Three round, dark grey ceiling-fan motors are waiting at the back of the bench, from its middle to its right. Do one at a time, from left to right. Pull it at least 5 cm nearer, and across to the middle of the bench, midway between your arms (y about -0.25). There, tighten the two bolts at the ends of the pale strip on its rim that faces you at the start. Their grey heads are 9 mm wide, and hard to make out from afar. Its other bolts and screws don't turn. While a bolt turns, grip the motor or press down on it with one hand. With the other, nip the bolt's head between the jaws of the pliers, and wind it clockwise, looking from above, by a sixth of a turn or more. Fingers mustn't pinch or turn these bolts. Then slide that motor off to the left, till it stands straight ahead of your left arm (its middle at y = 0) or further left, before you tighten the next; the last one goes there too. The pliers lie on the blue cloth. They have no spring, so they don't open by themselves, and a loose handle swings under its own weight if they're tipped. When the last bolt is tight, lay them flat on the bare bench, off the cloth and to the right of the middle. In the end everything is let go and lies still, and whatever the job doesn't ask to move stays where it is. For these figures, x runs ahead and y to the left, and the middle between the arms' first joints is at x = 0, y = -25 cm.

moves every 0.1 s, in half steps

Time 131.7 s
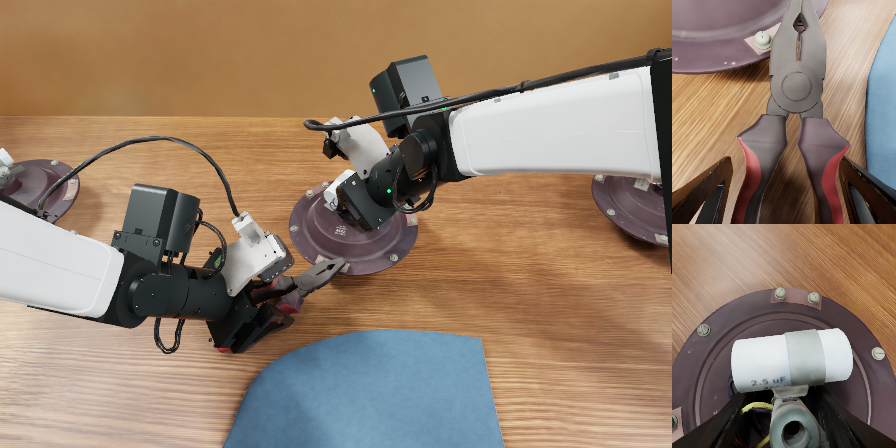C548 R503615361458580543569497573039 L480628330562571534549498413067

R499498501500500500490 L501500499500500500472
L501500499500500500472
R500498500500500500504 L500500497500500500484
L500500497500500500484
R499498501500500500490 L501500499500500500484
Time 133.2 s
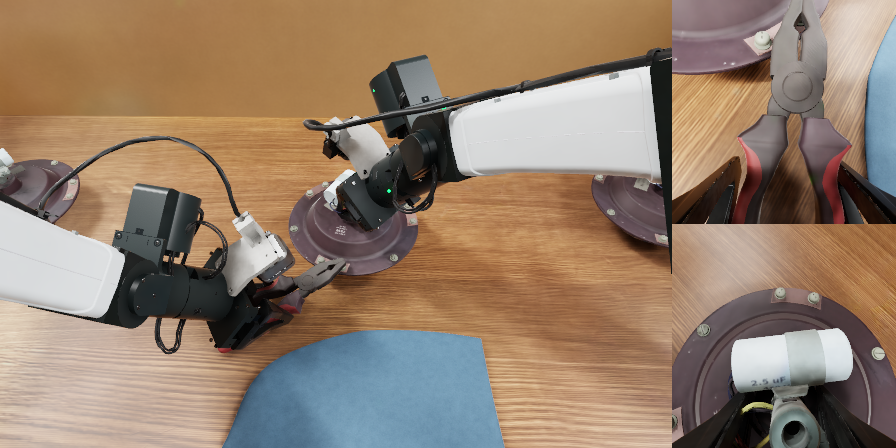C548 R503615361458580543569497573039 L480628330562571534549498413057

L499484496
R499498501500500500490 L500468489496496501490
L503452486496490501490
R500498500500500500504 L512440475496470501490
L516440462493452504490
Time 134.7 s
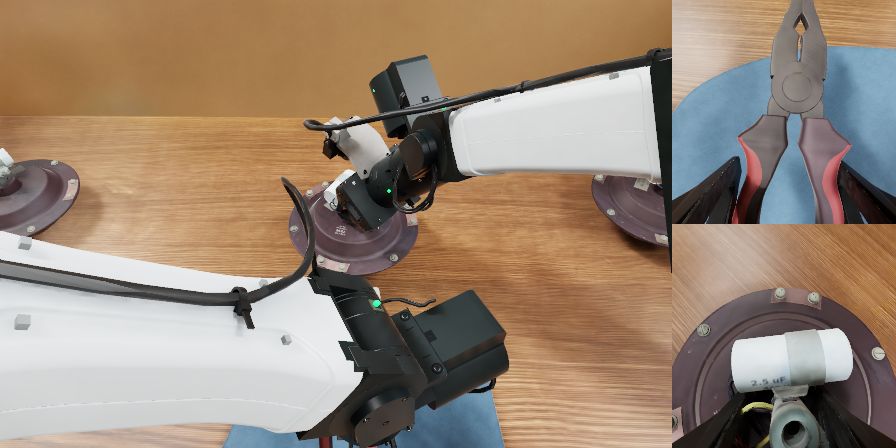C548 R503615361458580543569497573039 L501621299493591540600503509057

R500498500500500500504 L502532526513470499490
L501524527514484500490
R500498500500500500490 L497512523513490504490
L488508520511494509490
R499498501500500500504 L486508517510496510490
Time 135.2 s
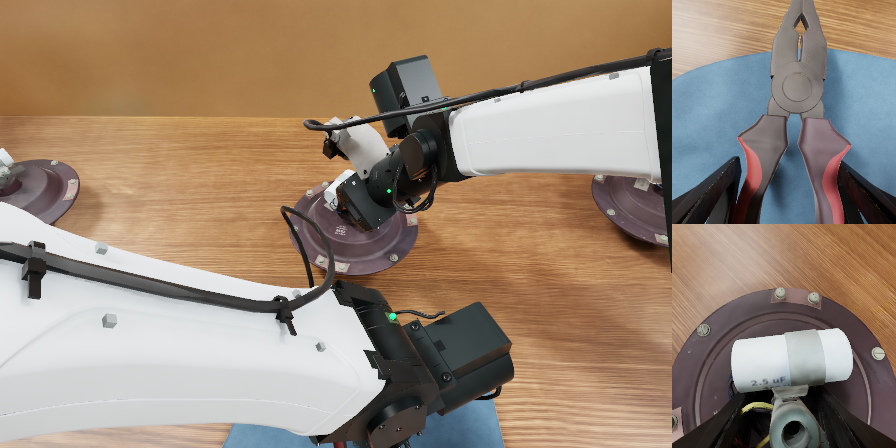C548 R503615361458580543569497573039 L503624300494591541598499518057

L486506517510498510490
R499498501500500500490 L486506517510498510490
L486506517510498510490
R499498501500500500504 L488506514508498509490
L491504511506498506490
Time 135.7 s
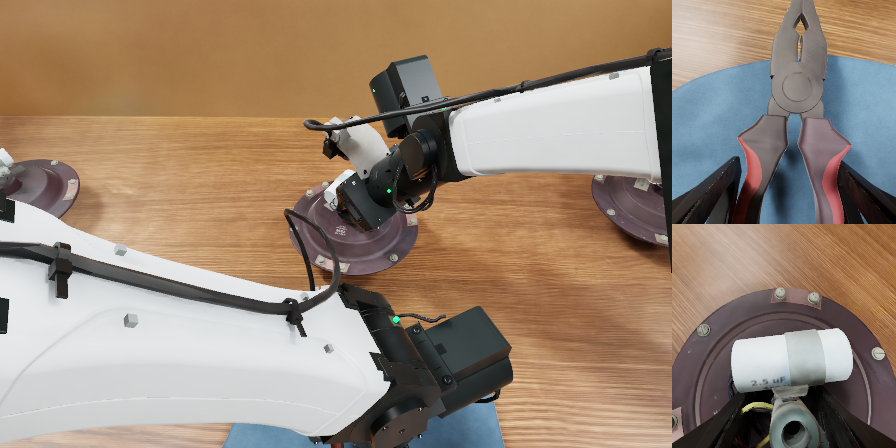C548 R503615361458580543569497573039 L502625301490589544598502519057

R500498500500500500490 L494500508
L497500506
R499498501500500500504
hold
R499498501500500500490
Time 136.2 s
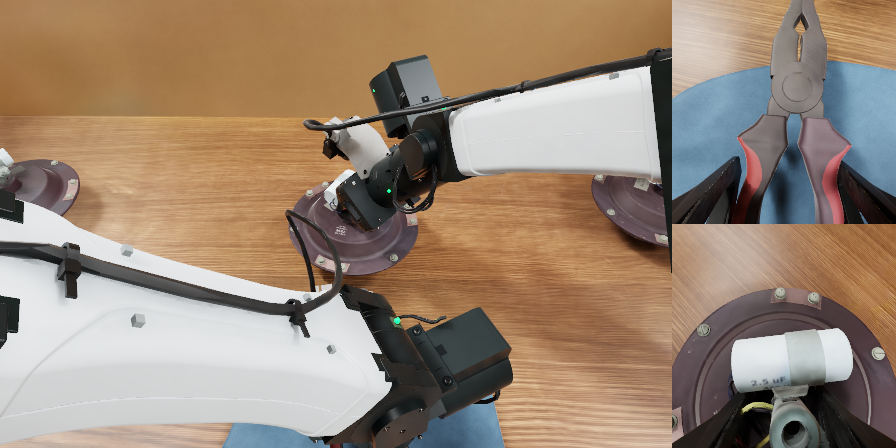C548 R503615361458580543569497573039 L501625302489589545598502519057

hold
R500498500500500500504 L501508499
L500518497
R500498500500500500490 L500528497
L494534494
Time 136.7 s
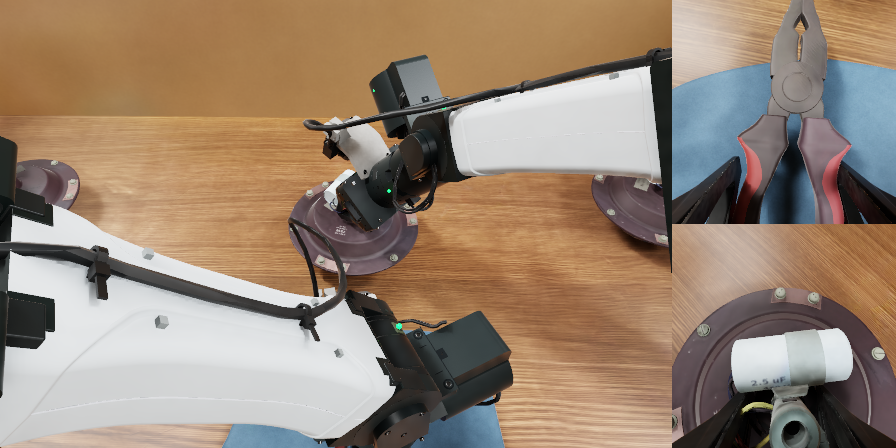C548 R503615361458580543569497573039 L502627302491588546598501519057

R499498501500500500504 L493528493
L492520494
R499498501500500500490 L494510494500502500505
L496506496
R499498501500500500504 L493504496
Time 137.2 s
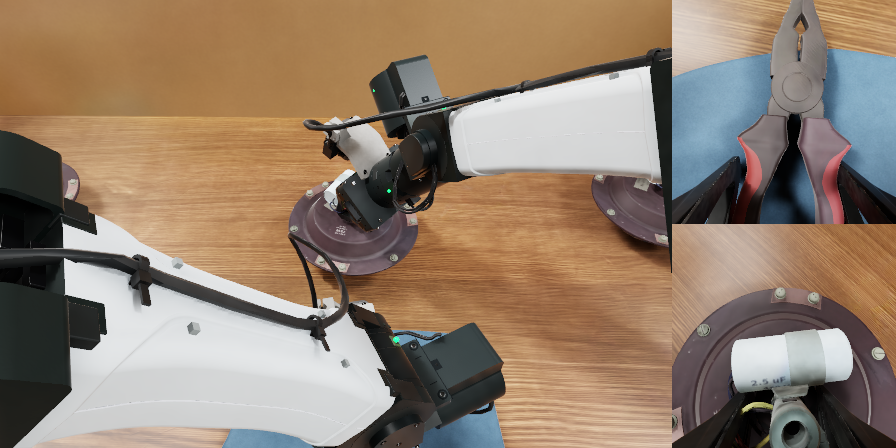C548 R503615361458580543569497573039 L502631302490588546598501519057

L494500497
R499498501500500500490 L496500496
L496500496499500501517
R499498501500500500504 L494500497499500501517
L496500496497500500511
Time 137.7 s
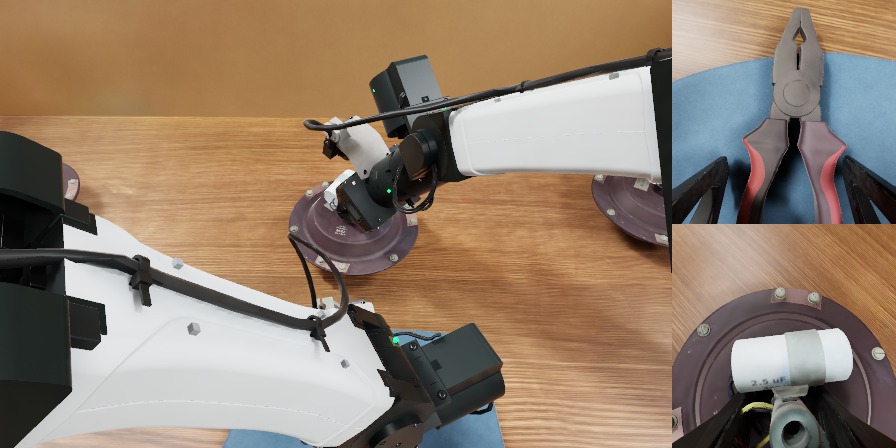C548 R503615361458580543569497573039 L502630303490588547598501519073

R499498501500500500490 L497502494
L499502493
R499498501500500500504 L500500494
L501492496496500499514
R499498501500500500490 L501484496496500499514
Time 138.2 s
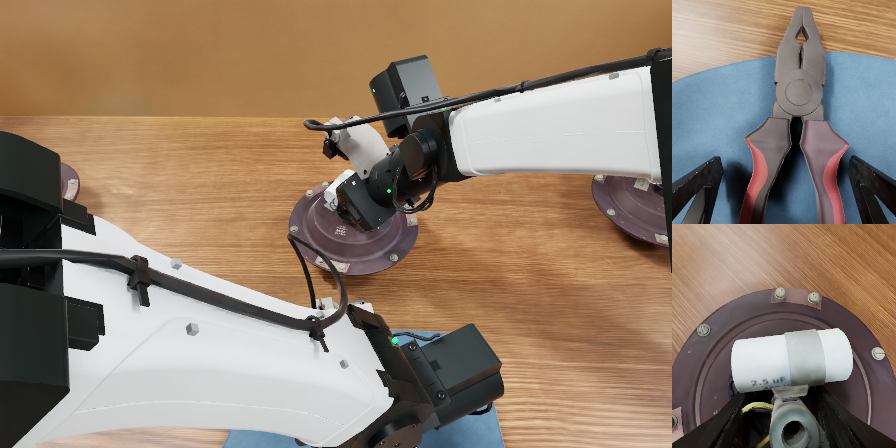C548 R503615361458580543569497573039 L501630302489588546598502519083

L507466499497502497507
R499498501500500500504 L515448505
L524436508502502493500
R500498500500500500490 L530434510502500490500
L524454508507504490500
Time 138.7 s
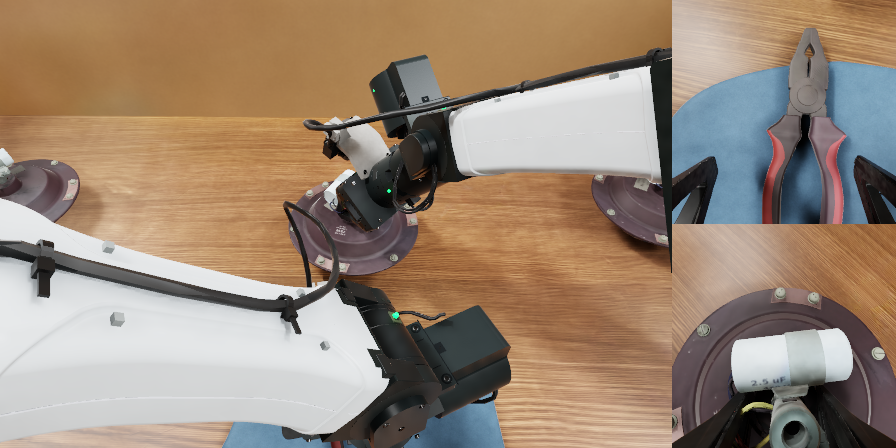C548 R503615361458580543569497573039 L500623301487589545598505519087

R499498501500500500504 L518474502511508492500
L502492493523516498486
R499498501500500500490 L485504484534524503486
L476506484535526508460
R499498501500500500504 L475500491534522509462
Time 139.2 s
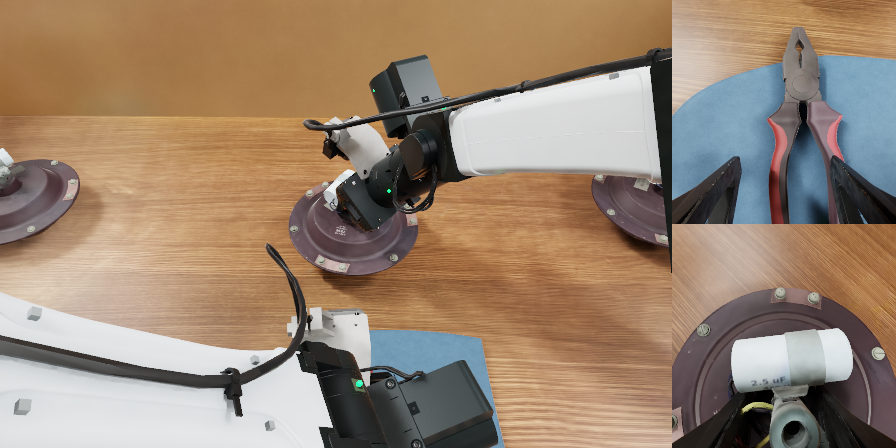C548 R503615361458580543569497573039 L498623298496582558600500507048

L486492503524514508480
R499498501500500500490 L494488506515508505500
L503488509510504502500
R499498501500500500504 L506490506508502500500
L504492504
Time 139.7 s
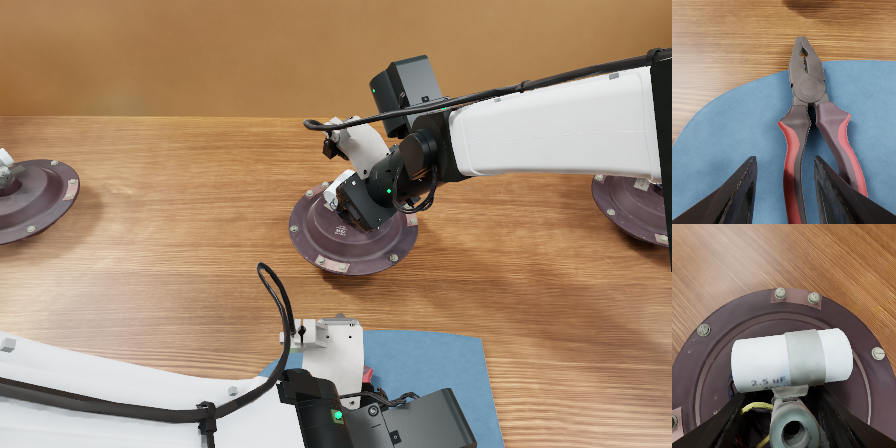C548 R503615361458580543569497573039 L497623298497577564600502503037

R499498501500500500490 L506494503
L503496503
R499498501500500500504
hold
R499498501500500500490
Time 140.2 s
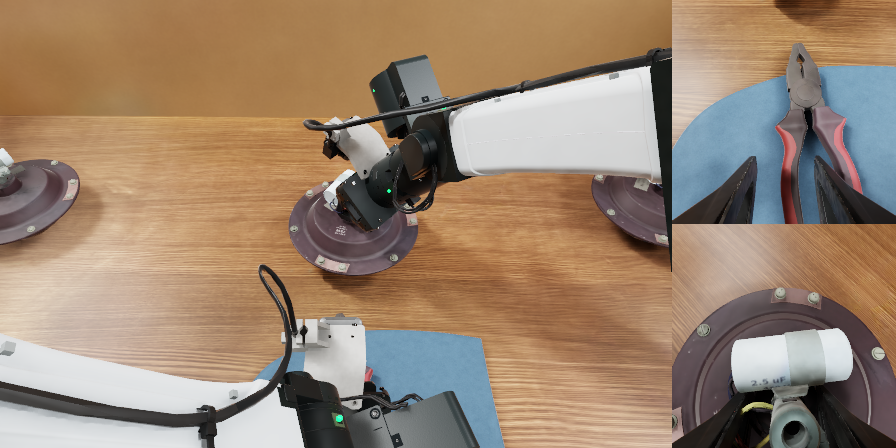C548 R503615361458580543569497573039 L497622298497576565600502503037

hold
R499498501500500500504 L500510497
L500520497
R499498501500500500490 L496532496
L493542496
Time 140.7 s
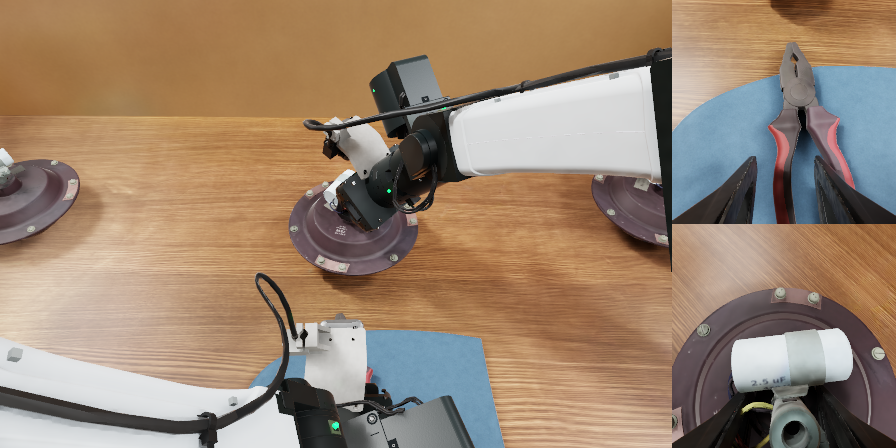C548 R503615361458580543569497573039 L498624298500575566600498502037

R499498501500500500504 L490546496496500507500
L492544497496500507500
R499498501500500500490 L496532499497500506500
L496524501496500507500
R499498501500500500504 L496518501496500507500
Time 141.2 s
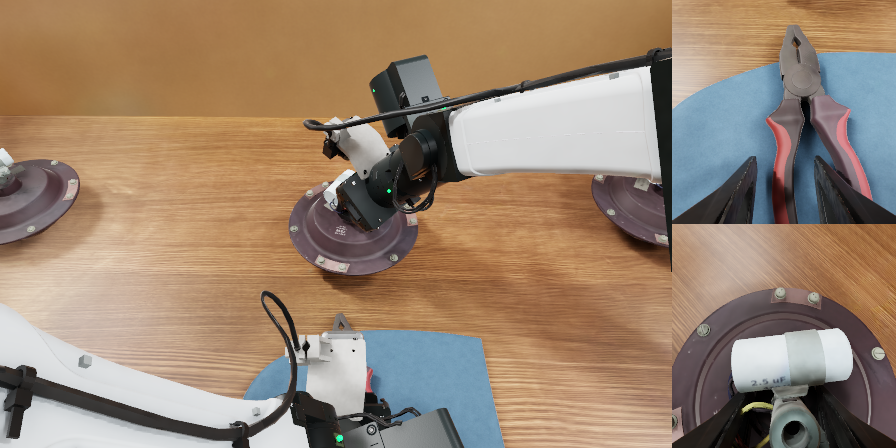C548 R503615361458580543569497573039 L498628298499575566600499502037

L497516500497500506500
R499498501500500500490 L497514500
L497514500
R499498501500500500504 L497512500
L497514500
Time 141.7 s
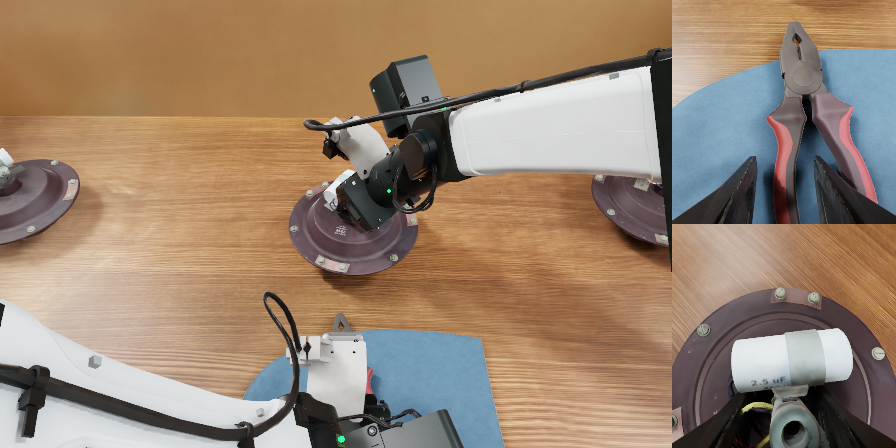C548 R503615361458580543569497573039 L498629298499575566600501501037

R499498501500500500490 L499510501
L500506500
R499498501500500500504
hold
R499498501500500500490
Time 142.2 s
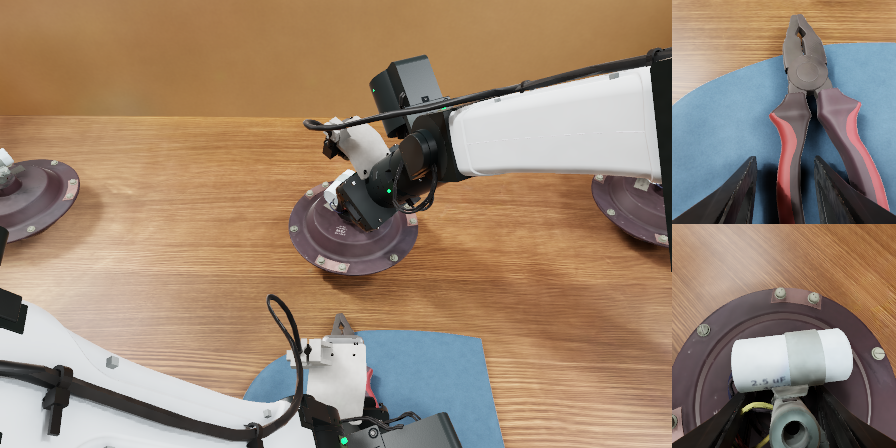C548 R503615361458580543569497573039 L497630298497575566600502501037

hold
R499498501500500500504 L504500501
hold
R499498501500500500490
hold
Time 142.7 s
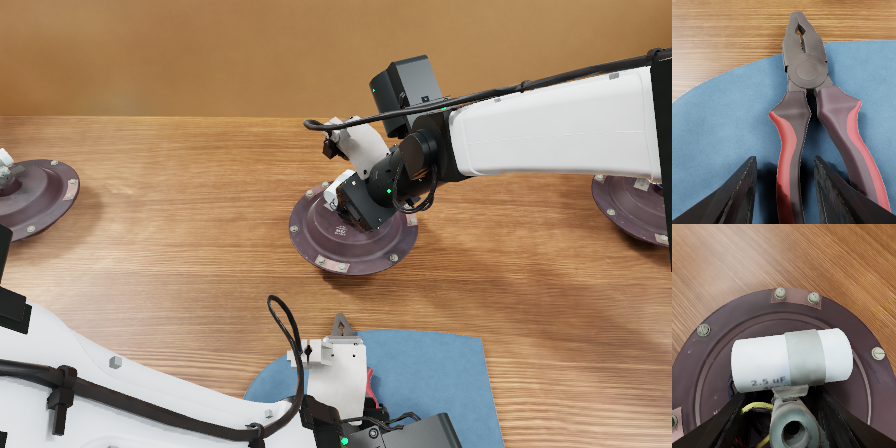C548 R503615361458580543569497573039 L497630298498576565600502501037

R499498501500500500504 L504498501
L504496501
R499498501500500500490 L501498501
hold
R499498501500500500504
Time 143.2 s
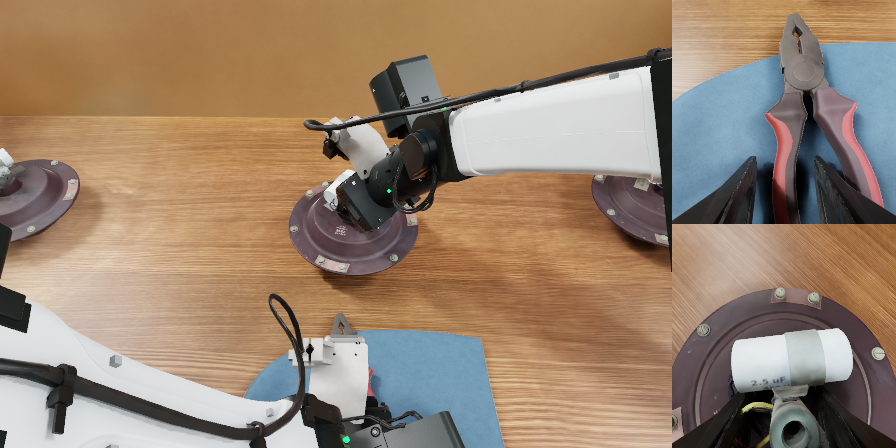C548 R503615361458580543569497573039 L498630298498576565600502501037

hold
R499498501500500500490 L500500500500500500463
L500500500500500500463
R499498501500500500504 L500500500500500500486
L500500500500500500485
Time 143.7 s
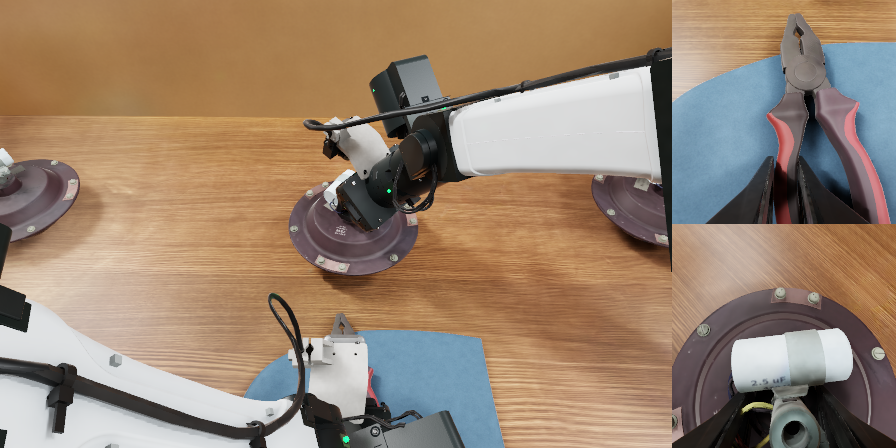C548 R503615361458580543569497573039 L498630298498576565600502501015

R499498501500500500490 L500500500500500500485
L500488497515500507490
R499498501500500500504 L501478496528500515490
L499474499534500518490
R499498501500500500490 L499472501534502515490
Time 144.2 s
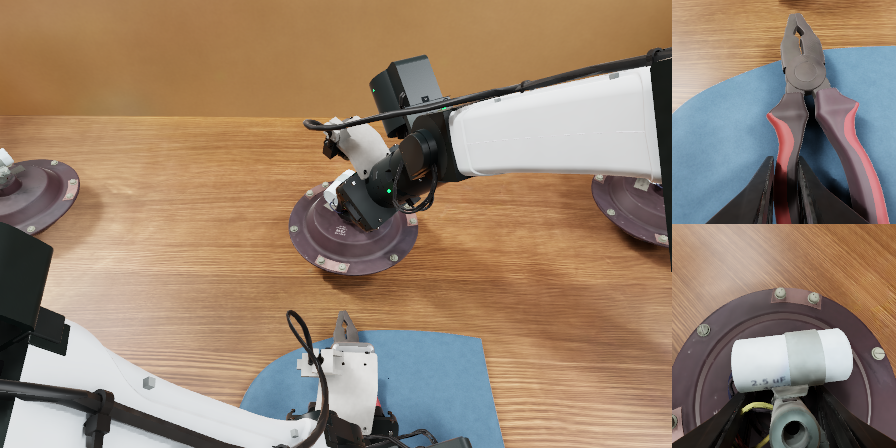C548 R503615361458580543569497573039 L499629297495570571600507501015

L490476507524512516490
R499498501500500500504 L483480508515522516490
L473482509509532521490
R499498501500500500490 L466484508505538528490
L464484509501538530490
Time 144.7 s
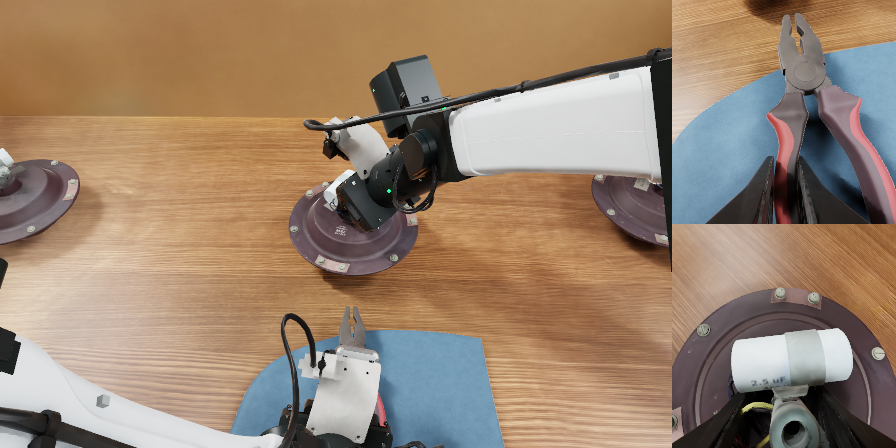C548 R503615361458580543569497573039 L497627298502567574598513486015

R499498501500500500504 L466486511499536528490
L470488509500532525490
R499498501500500500490 L474492508501528524490
L479494504501522518490
R499498501500500500504 L479494504501516516490
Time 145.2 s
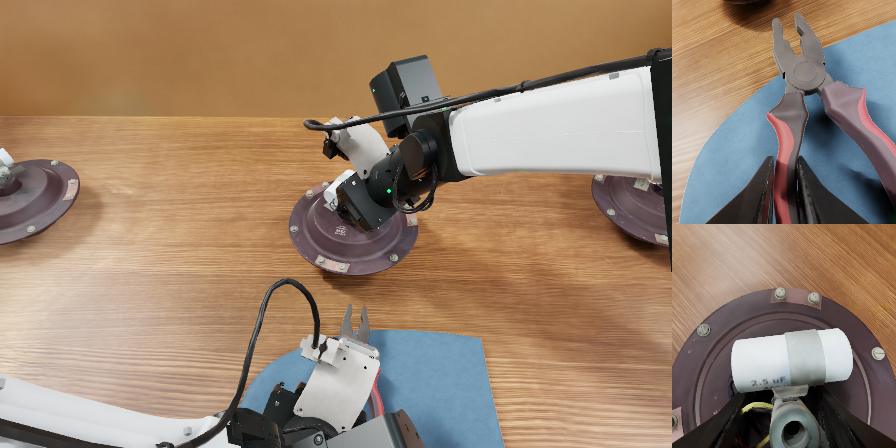C548 R503615361458580543569497573039 L495626300508569572592522469015

L479496501503510511490
R499498501500500500490 L480498500504506510490
L482498498504504507490
R499498501500500500504 L482498498504502507490
L482498498504502507490
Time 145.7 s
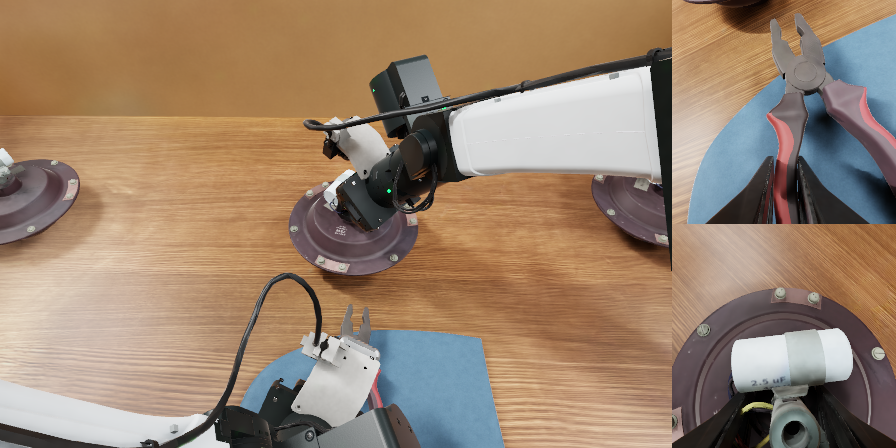C548 R503615361458580543569497573039 L494625300509569571591524466015

R499498501500500500490 L483500500503500506490
L486500500503500506490
R499498501500500500504 L490500501
L492502500
R499498501500500500490 L493502501
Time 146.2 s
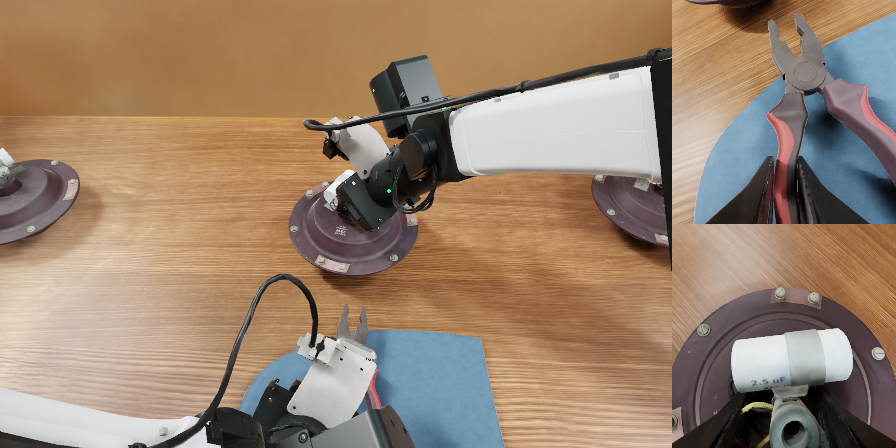C548 R503615361458580543568497573039 L494625300509569572590525465015

L493502501
R499498501500500500504 L493502501
L493502501
R499498501500500500490 L494502500
L494502500
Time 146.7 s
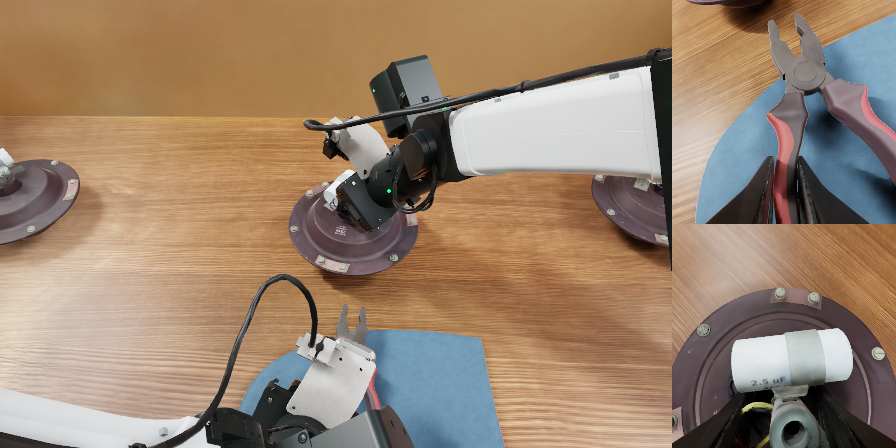C548 R503615361458580543568497573039 L493625300508569572590525466015

R499498501500500500504
L499494504499504476490
R499498501500500500490 L503486509495508449490
L507472510493508446490
R499498501500500500504 L531450506491510447490
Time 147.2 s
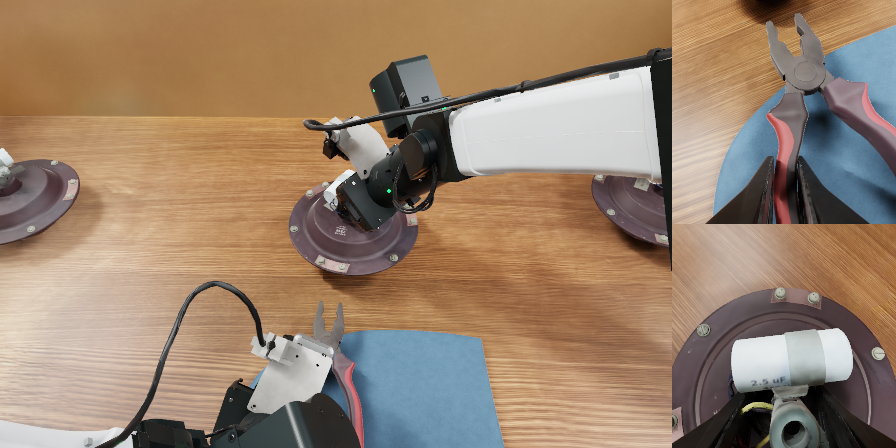C548 R503615361458580543568497573039 L487626301517567572593514466015

L555446502492512455490
R499498501500500500490 L558450503496510462490
L550460500496508473490
R499498501500500500504 L545458501498504477490
L544450502500502480490
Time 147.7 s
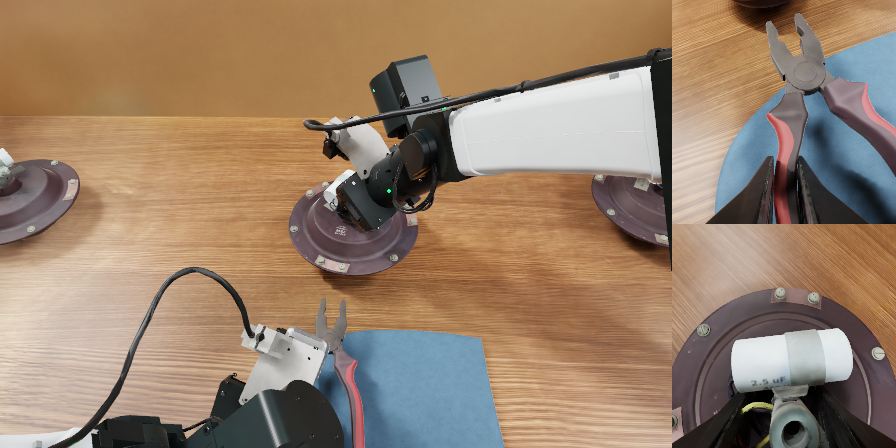C548 R503615361458580543568497573039 L487624300521568570592510463016

R499498501500500500490 L548440507503502477490
L548430518506498475490
R499498501500500500504 L549422528506496475490
L537426539506494475490
R499498501500500500490 L527430549505492476490
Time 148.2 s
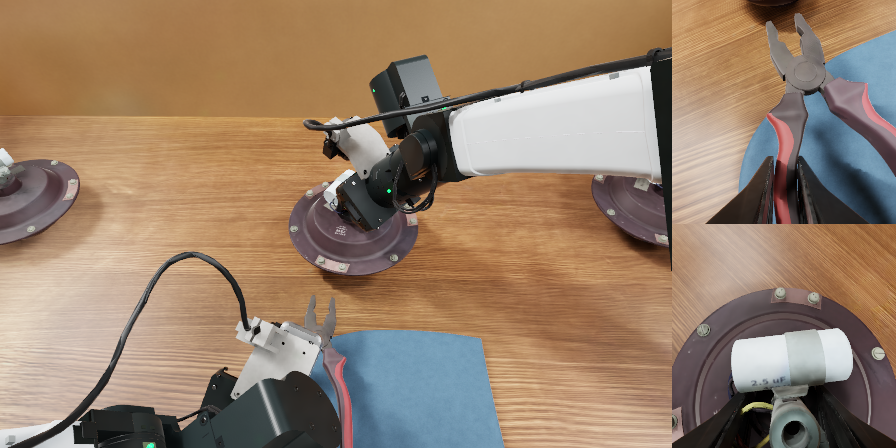C548 R503615361458580543568497573039 L483622302515569570592515465016

L520446550508492476490
R499498501500500500504 L526458547510494476490
L535472539512498475490
R499498501500500500490 L526492527510500479490
L521506516507500485490
